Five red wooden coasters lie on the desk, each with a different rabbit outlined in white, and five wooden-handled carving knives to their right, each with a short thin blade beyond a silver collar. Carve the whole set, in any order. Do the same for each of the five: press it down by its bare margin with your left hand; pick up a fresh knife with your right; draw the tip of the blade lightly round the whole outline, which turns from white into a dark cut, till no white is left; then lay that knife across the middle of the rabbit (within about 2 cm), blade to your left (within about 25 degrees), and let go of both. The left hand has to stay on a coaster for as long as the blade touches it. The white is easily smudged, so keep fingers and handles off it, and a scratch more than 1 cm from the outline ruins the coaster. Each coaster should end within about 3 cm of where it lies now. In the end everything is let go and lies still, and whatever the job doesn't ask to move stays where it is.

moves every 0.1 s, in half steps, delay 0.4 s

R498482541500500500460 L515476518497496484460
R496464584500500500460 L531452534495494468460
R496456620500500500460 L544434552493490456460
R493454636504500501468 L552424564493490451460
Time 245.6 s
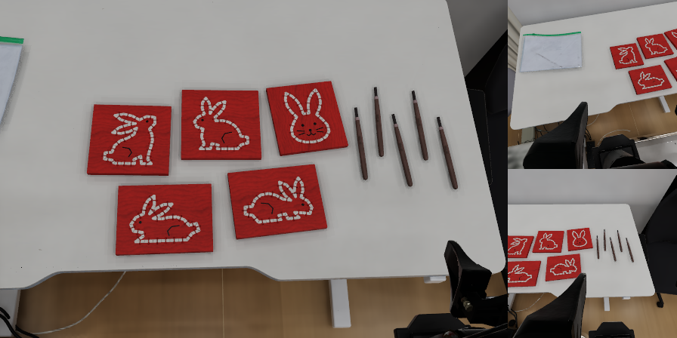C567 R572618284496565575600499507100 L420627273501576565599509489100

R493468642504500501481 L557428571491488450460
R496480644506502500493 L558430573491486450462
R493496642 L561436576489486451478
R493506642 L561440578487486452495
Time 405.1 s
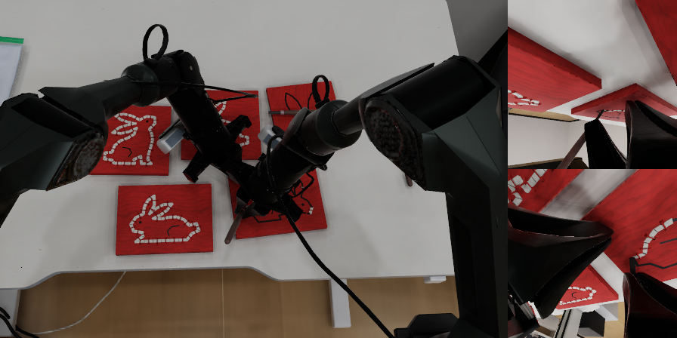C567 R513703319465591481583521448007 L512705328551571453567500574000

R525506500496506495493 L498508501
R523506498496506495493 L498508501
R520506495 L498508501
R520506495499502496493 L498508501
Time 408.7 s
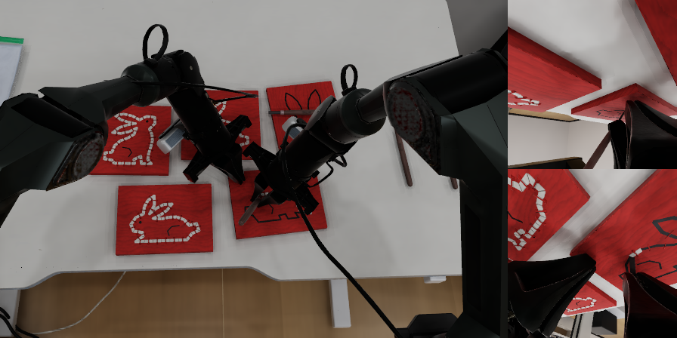C567 R521703325462590482576520438007 L512705328551571453567500574000

R531466515509508497493 L498508501
R538466516506512500493 L498508501
R543472521503516501493 L498508501
R545478520501518502493 L498508501
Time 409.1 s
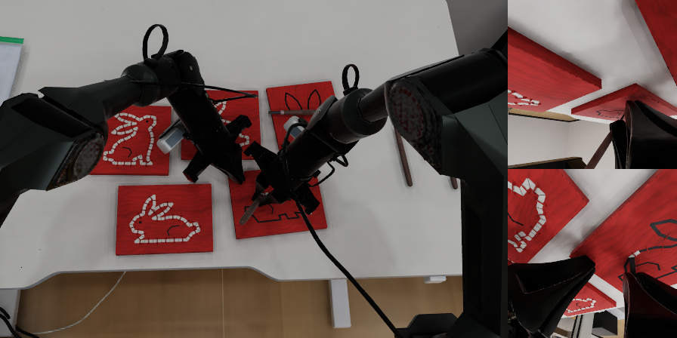C567 R522703325463591483575519437007 L512705328551571453567500574000

R540482518501516502493 L498508501
R531482515501512502493 L498508501
R519482510501508502493 L498508501
R512486509501506502493 L498508501
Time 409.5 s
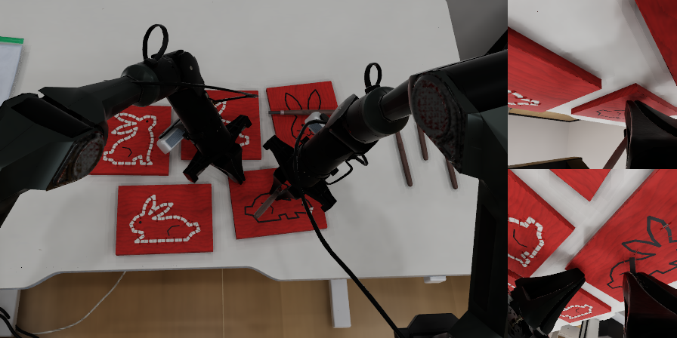C567 R530701328464593488571519432007 L512705328551571453567500574000

R507488508 L498508501
R507492508499504503493 L498508501
R507494508499504503493 L498508501
R507498508499504503493 L498508501
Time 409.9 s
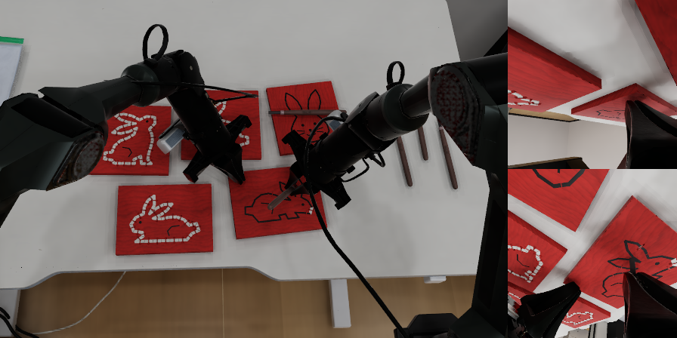C567 R536701330464593490566518427007 L512705328551571453567500574000

R503494508 L498508501
R498494505 L498508501
R493494505 L498508501
R491494505 L498508501
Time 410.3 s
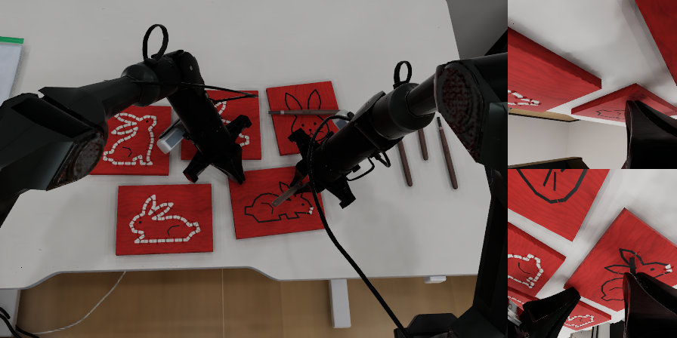C567 R538702331464593491564517425007 L512705328551571453567500574000

R491492505 L498508501
R492488507 L498508501
R492488507 L498508501
R492488507 L498508501
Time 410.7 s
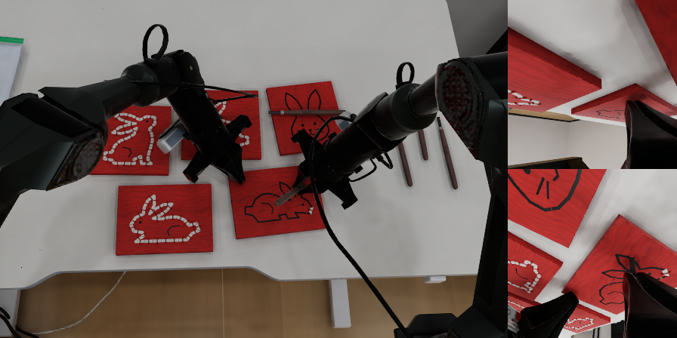C567 R539703331464593490563517424007 L512705328551571453567500574000

R492488507 L498508501
R491490505 L498508501
R492490503 L498508501
R494490502 L498508501
R494492502 L498508501
R496494501 L498508501
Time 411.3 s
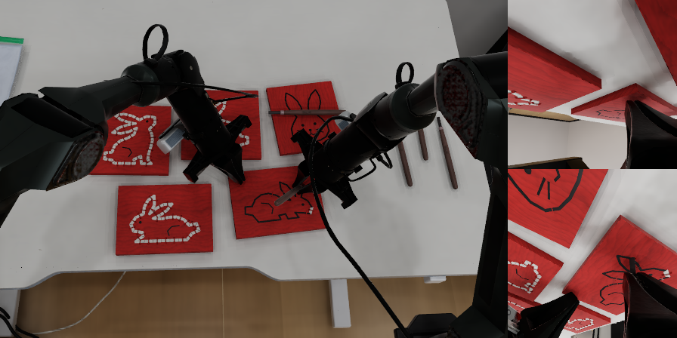C567 R539703332464593491563517424007 L512705328551571453567500574000

L498508501
L498508501
L498508501
L498508501
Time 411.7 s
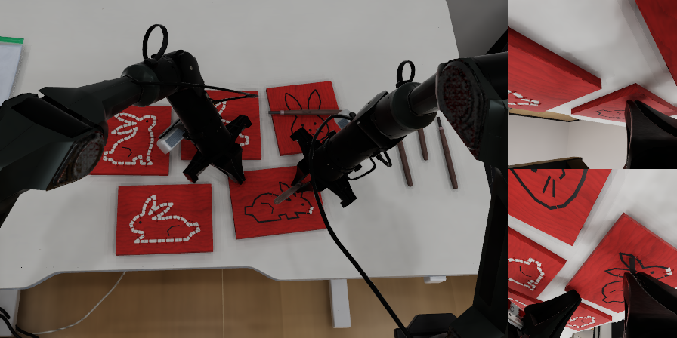C567 R538702332463592491563518424007 L512705328551571453567500574000

R499508498497500499493 L498508501
R501516496 L498508501
R501518491495500498493 L498508501
R503522484492500496493 L498508501
R502518476492500496493 L498508501
R503514471492498496493 L498508501
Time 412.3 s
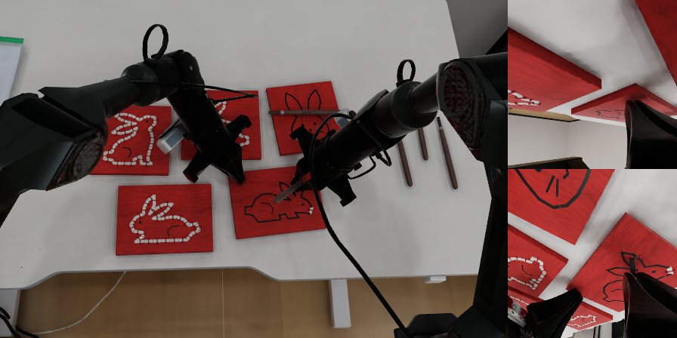C567 R538701333462592491563518424007 L512705328551571453567500574000

R502510470493498498493 L498508501
R506510468490500497493 L498508501
R505510473493500498493 L498508501
R506510475493500498493 L498508501
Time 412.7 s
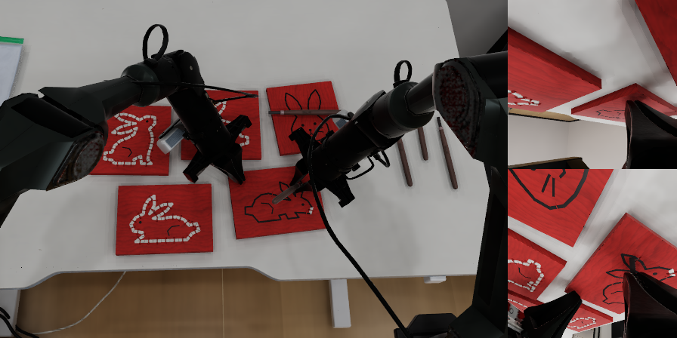C567 R538703332463592490563517424007 L512705328551571453567500574000

R505508477493500498493 L498508501
R505508479 L498508501
R507488483497500499493 L498508501
R507470485502500499493 L498508501
R505470477 L498508501
R501478474500498500493 L498508501
R502490457493496498493 L498508501
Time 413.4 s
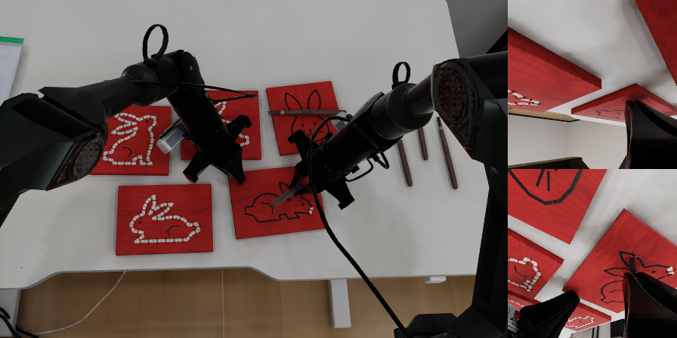C567 R538703331463592489563516424007 L512705328551571453567500574000

R502498444490494497493 L498508501
R501508449488494496493 L498508501
R499518460488494496493 L498508501
R501518478492498496493 L498508501
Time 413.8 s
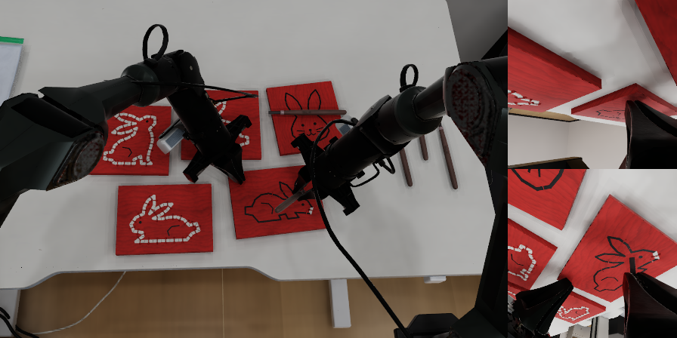C567 R538699326463592488564516425007 L512705328551571453567500574000

R501520485495500498493 L498508501
R504522492495500498493 L498508501
R504526494 L498508501
R508526497495502498493 L498508501
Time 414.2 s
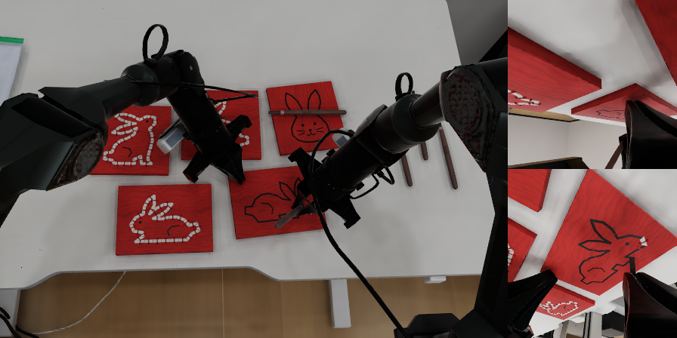C567 R538699320465592483566512426007 L512705328551571453567500574000

R510522503 L498508501
R515514505497506499493 L498508501
R521510505497508499493 L498508501
R525510504497510497493 L498508501
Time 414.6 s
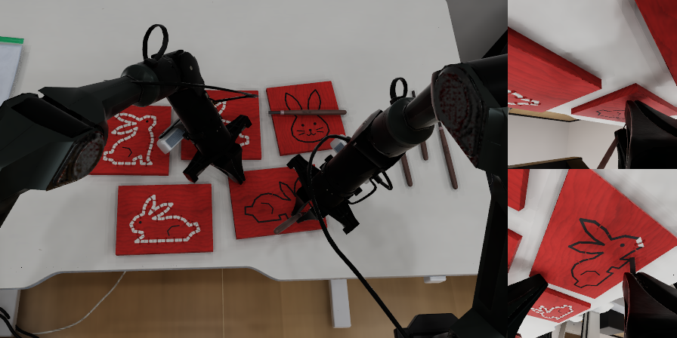C567 R538702318466592480566509426007 L512705328551571453567500574000

R524510502499508496493 L498508501
R519510500499506496493 L498508501
R514510497499504496493 L498508501
R512510498 L498508501
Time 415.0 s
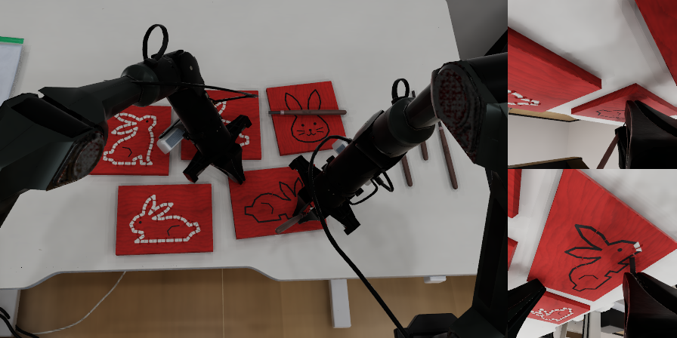C567 R539703318465591479565508424007 L512705328551571453567500574000

R509508497 L498508501
R508496497501502497493 L498508501
R504484501504500499493 L498508501
R504488501 L498508501
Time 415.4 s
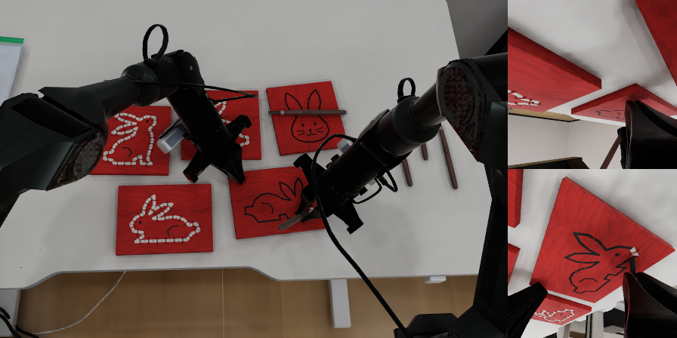C567 R540703319464591480564508423007 L512705328551571453567500574000

R504496501 L498508501
R504510501 L498508501
R505518502499502496493 L498508501
R508520504 L498508501
R511520507499504496493 L498508501
R513514519501506497493 L498508501
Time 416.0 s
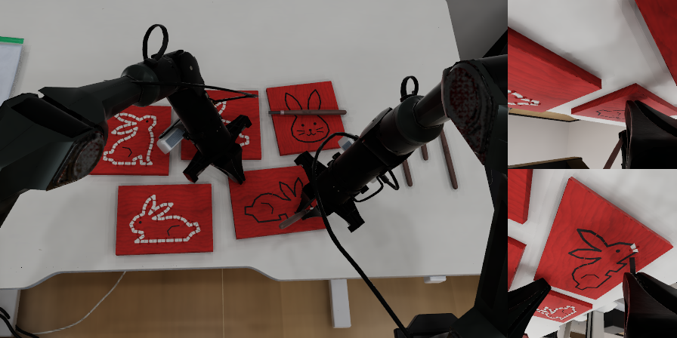C567 R540701319464591481564509423007 L512705328551571453567500574000

R517512524504508499493 L498508501
R518510526504508499493 L498508501
R514508521503506497493 L498508501
R510508516 L498508501
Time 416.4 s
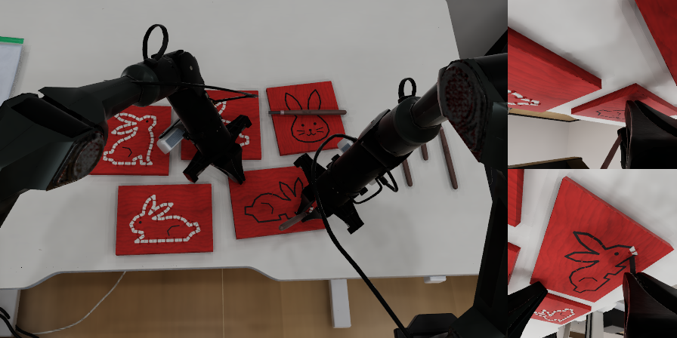C567 R540703319464591480563508423007 L512705328551571453567500574000

R508508512 L498508501
R508508506 L498508501
R506508504 L498508501
R504494499504500499493 L498508501
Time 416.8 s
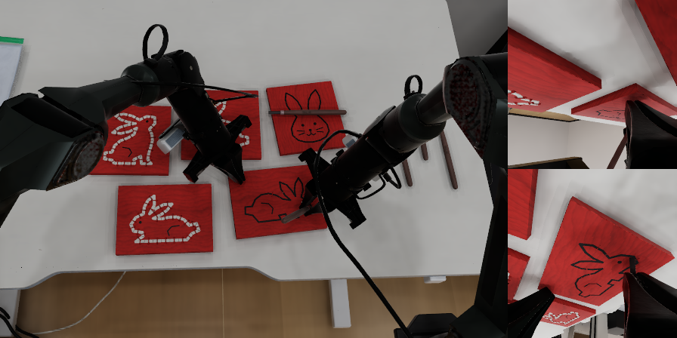C567 R542703322464591482561509421007 L512705328551571453567500574000

R501482496 L498508501
R475464490511488500493 L498508501
R452452483516480503493 L498508501
R433444479519472506493 L498508501
R427444479519470506493 L498508501
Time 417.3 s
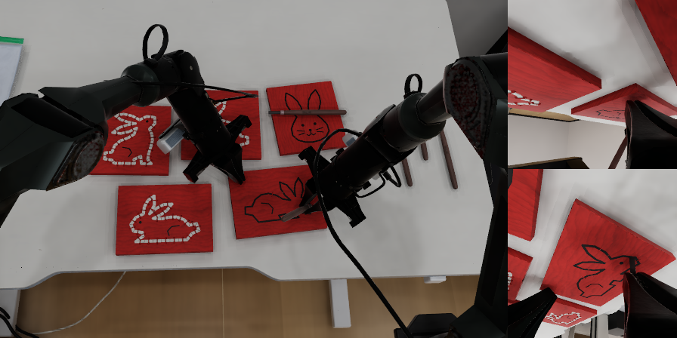C567 R542702323464592483561510421007 L512705328551571453567500574000

R428444483519470506493 L498508501
R428444481519470506493 L498508501
R455464486512482504493 L498508501
R480482492506492500493 L498508501
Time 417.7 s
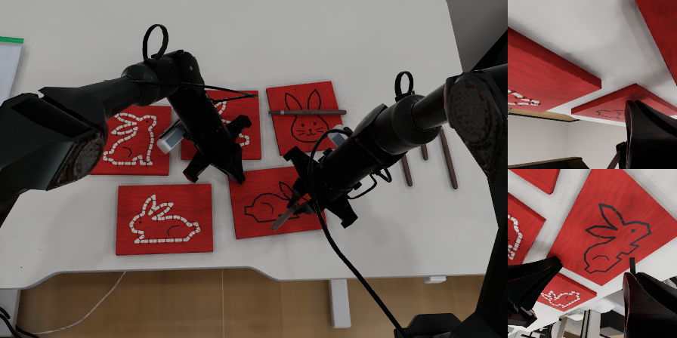C567 R533694319463592486569517430007 L512705328551571453567500574000

R501498497 L498508501
R504500499 L498508501
R504502501 L498508501
R504502501 L498508501
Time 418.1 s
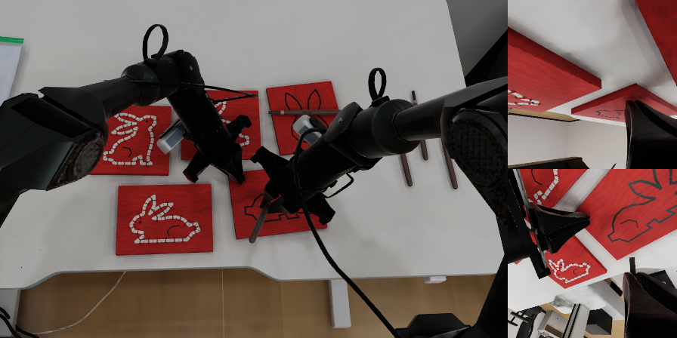C567 R522686317461591488578526443007 L512705328551571453567500574000

R504502501 L498508501
R503500503 L498508501
L498508501
L498508501
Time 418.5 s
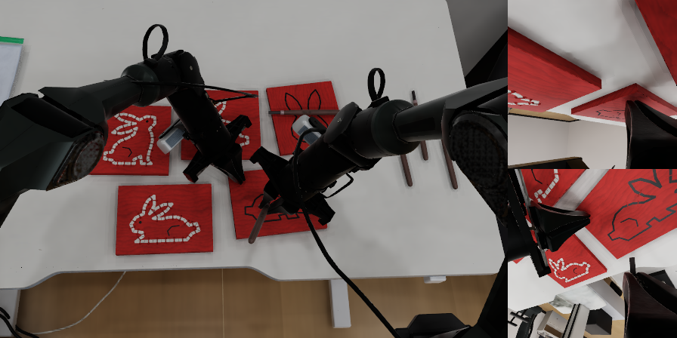C567 R522685317461591488578526443007 L512705328551571453567500574000

L498508501
L498508501
L498508501
R515498507506488494493 L498508501
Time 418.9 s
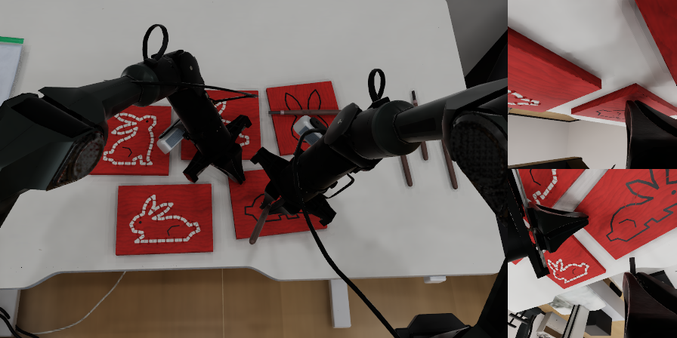C567 R523685317462592489578525443007 L512705328551571453567500574000

R531496515512478487493 L498508501
R546498522518470479493 L498508501
R554502528521466476493 L498508501
R555504536523466475493 L498508501
R556506544525466474493 L498508501
R550504550526466478493 L498508501
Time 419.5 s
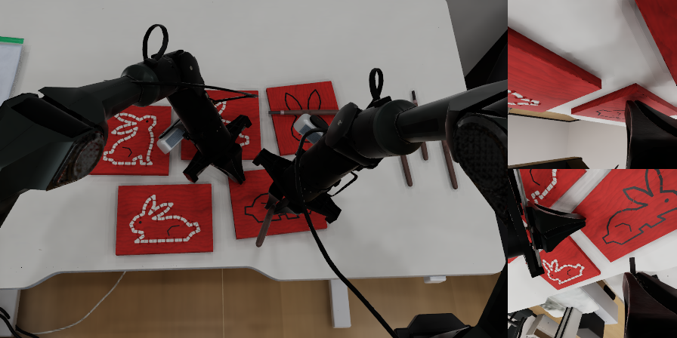C567 R525685317467594489583524450007 L512705328551571453567500574000

R543502555527464480493 L498508501
R531500557528462484493 L498508501
R523500558527460486493 L498508501
R514500557526460489493 L498508501
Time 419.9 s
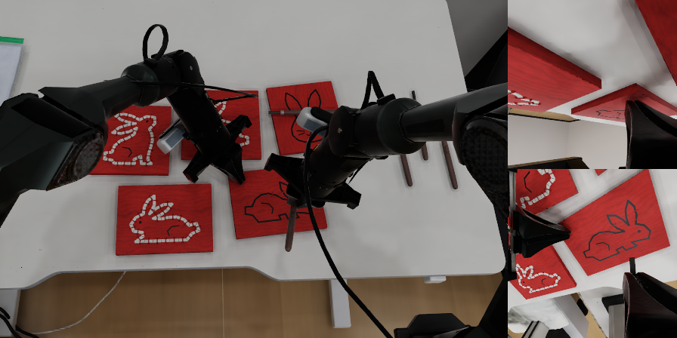C567 R533686320482598494594515470007 L512705328551571453567500574000

R506500553525458491493 L498508501
R500504549523458494493 L498508501
R494506544521456495493 L498508501
R491506541520454495493 L498508501
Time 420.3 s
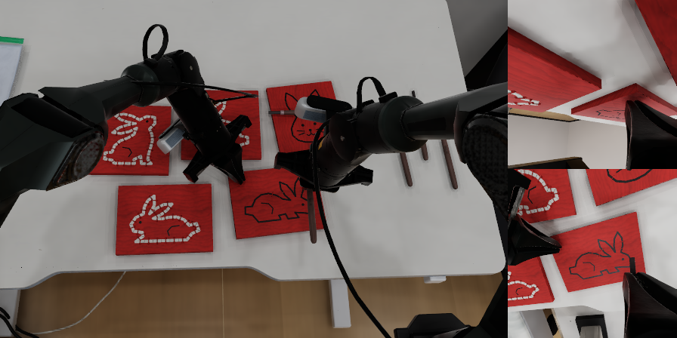C567 R538686327491599505599509494007 L512705328551571453567500574000

R489506540520452495493 L498508501
R486506539520452495493 L498508501
R486506539520452495493 L498508501
R484504539521454495493 L498508501
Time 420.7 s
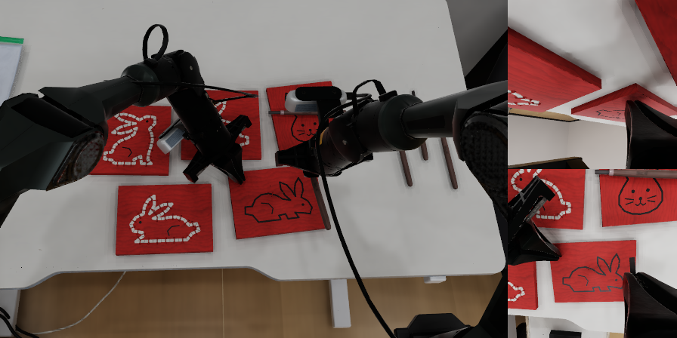C567 R538686333492598516598505517007 L512705328551571453567500574000

R486504539521454495493 L498508501
R484504538523454494493 L498508501
R483504536523454494493 L498508501
R478502535523454494493 L498508501
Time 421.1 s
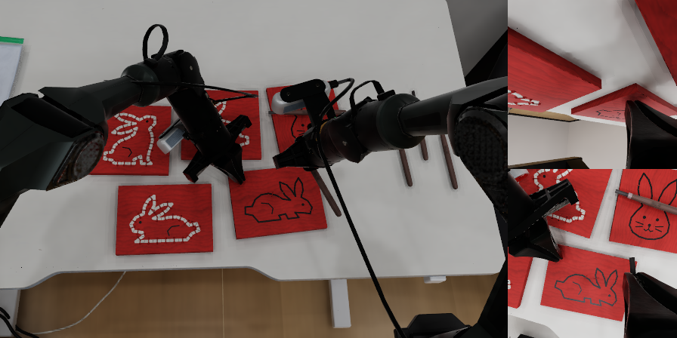C567 R536686338489597523591500542007 L512705328552571453567500574000

R475502532523454494493 L498508501
R471500527522452496493 L498508501
R466500523521452499493 L498508501
R460500512516452503493 L498508501
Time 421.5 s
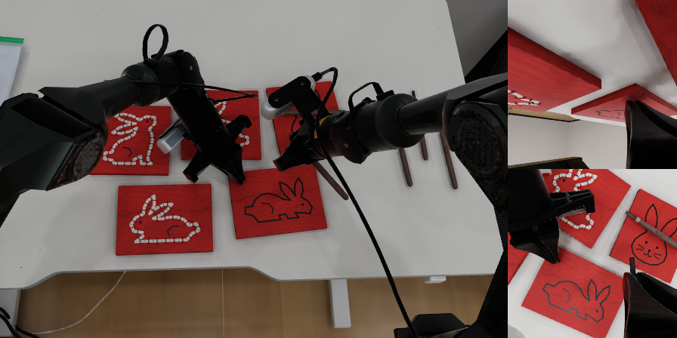C567 R534686342484594531577492563007 L512705328552571453567500574000

R455498505514452504493 L498508501
R453498493511452507493 L498508501
R451498488507452508493 L498508501
R452498477503452509493 L498508501
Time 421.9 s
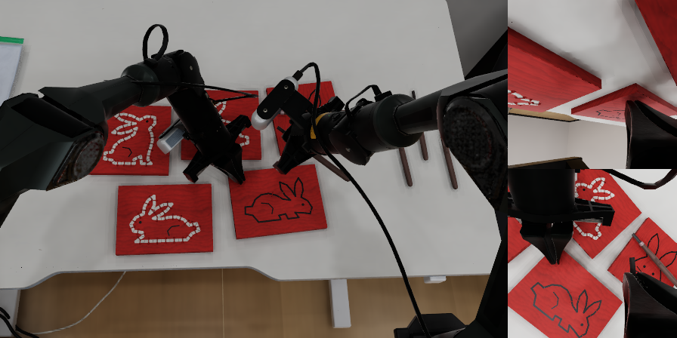C567 R530686344477590536558483580007 L512705328552571453567500574000

R455498467501452510493 L498508501
R458500458497452510493 L498508501
R461502450494452508493 L498508501
R474524439487458505493 L498508501
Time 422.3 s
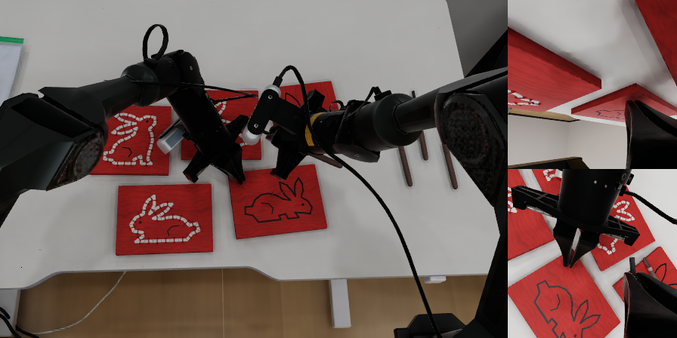C567 R523685342464587533535479591007 L512705328552571453567500574000

R485544433480462503493 L498508501
R493546445481474500493 L498508501
R499550454481482500493 L498508501
R503552461482486498493 L498508501
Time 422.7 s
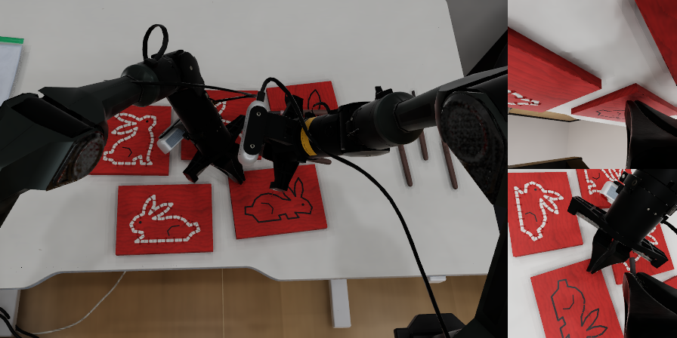C567 R517685335453586521510482598007 L512705328552571453567500574000

R503540473485492499493 L498508501
R505534483489496498493 L498508501
R506532492491500499493 L498508501
R505528496494502500493 L498508501
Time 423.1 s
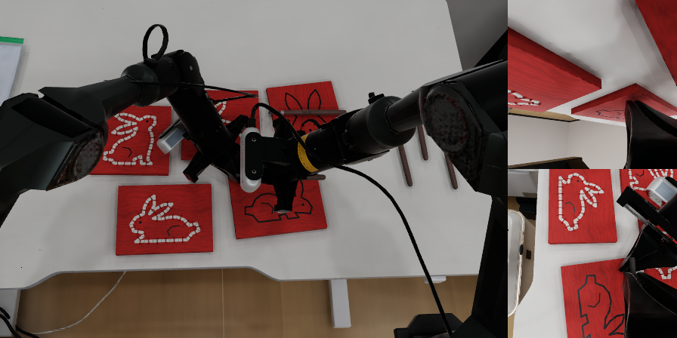C567 R517691326451587505494492599007 L512705328552571453567500574000

R506522498494502500493 L498508501
R503524501 L498508501
R499528503 L498508501
R499530503 L498508501
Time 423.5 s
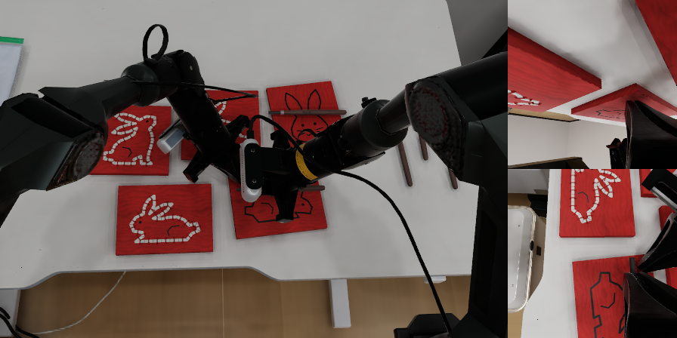C567 R518696322453588498492498600007 L512705328552571453567500574000

R497522503 L498508501
R497520503 L498508501
R497520503 L498508501
R497520503 L498508501
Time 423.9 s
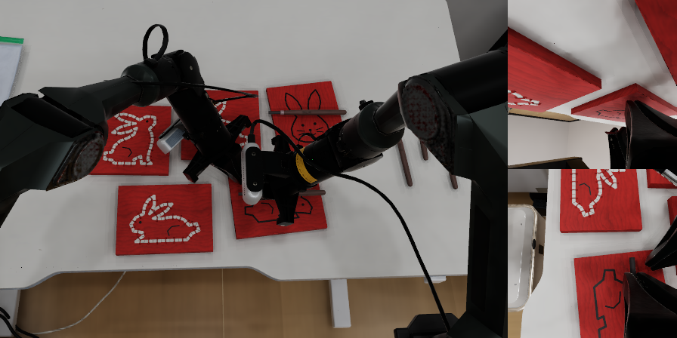C567 R518700322453588496492500600007 L512705328552571453567500574000

R497518503 L498508501
R497518503 L498508501
R497514503 L498508501
R497510503 L498508501
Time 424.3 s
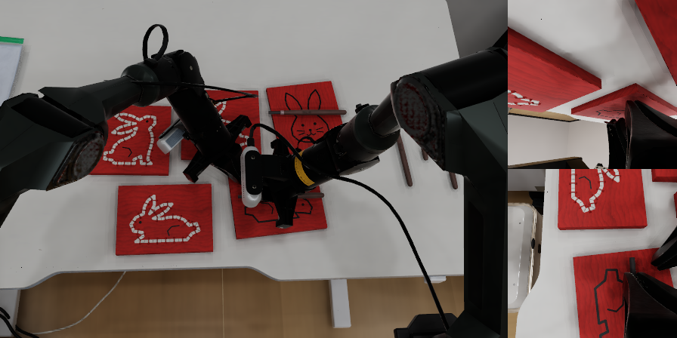C567 R518703322453588496492500600007 L512705328552571453567500574000

R497506503 L498508501
R497504503 L498508501
R497504503 L498508501
R499504503 L498508501
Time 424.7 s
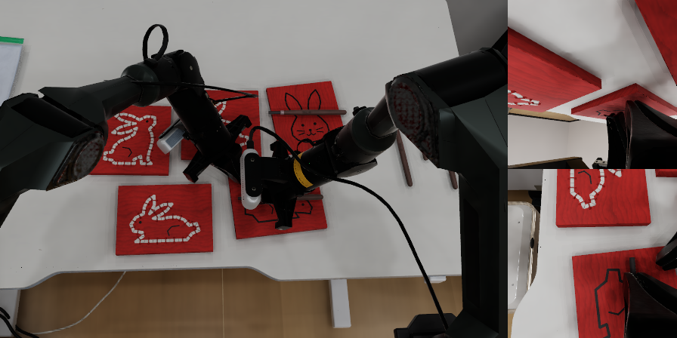C567 R518704322453588496492500600007 L512705328552571453567500574000

L498508501
L498508501
L498508501
L498508501
L498508501
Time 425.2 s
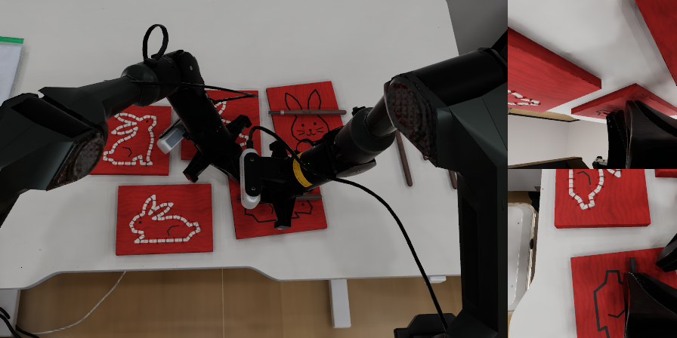C567 R518705322453588496492500600007 L512705328552571453567500574000

L498508501
L498508501
R500500500500500500517 L498508501
R500500500500500500517 L498508501
R500500500500500500513 L498508501
L498508501
L498508501
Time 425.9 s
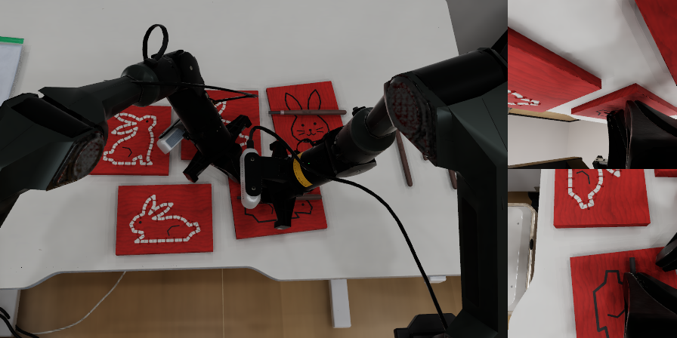C567 R518705322452588496492500600009 L512705328552571453567500574000

L498508501
L498508501
R500498500 L498508501
R500494500 L498508501
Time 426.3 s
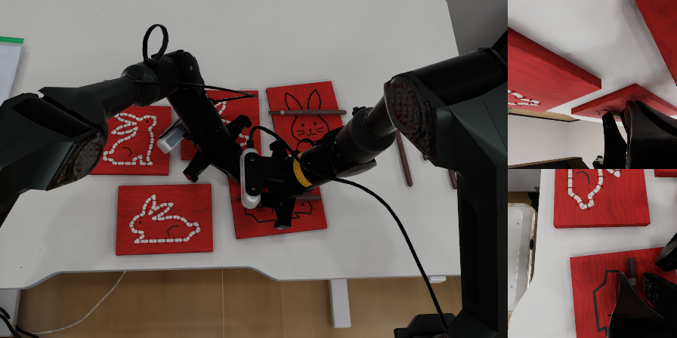C567 R518705322452588496492500600023 L512705328552571453567500574000

R500476500500500500512 L498508501
R500456500500500500512 L498508501
R496420518510502505506 L498500501
R492396532520502508500 L498494501
R501404546519516512500 L498474501
R514420552514528516500 L497454499
R531454546502538518500 L498414505
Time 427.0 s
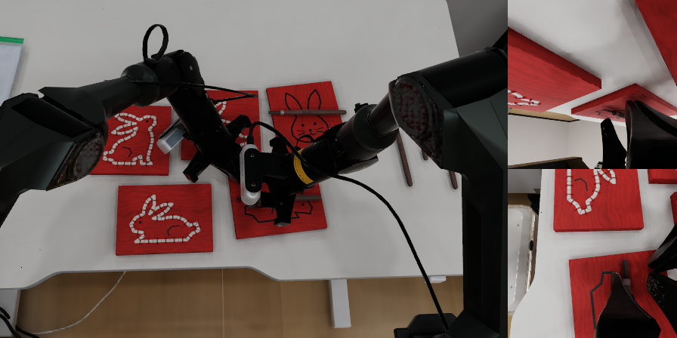C567 R517701323452588497493499600034 L512705328552571453567500574000

R539476544498542518500 L499376509503502497500
R544490542495542517500 L492376539502488495500
R546496541495544517500 L481396562502474493500
R550500540495544517500 L469432575499464496500
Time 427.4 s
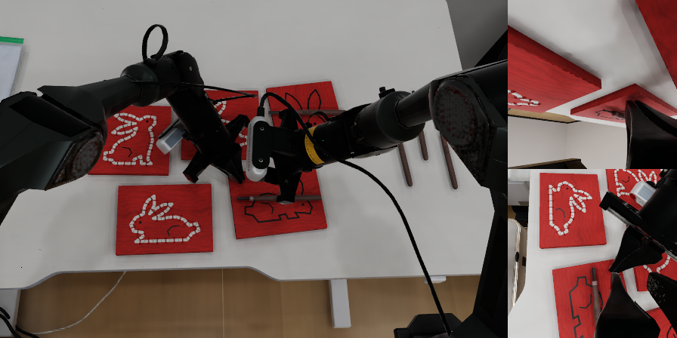C567 R518687331446584510502489599034 L511704328551573454566500575000

R553504536495544517500 L462452584499458496500
R558506539495544515500 L463458587499456496500
R561506540496544514500 L466458590500454494500
R565504539498544513500 L466456590502454493500
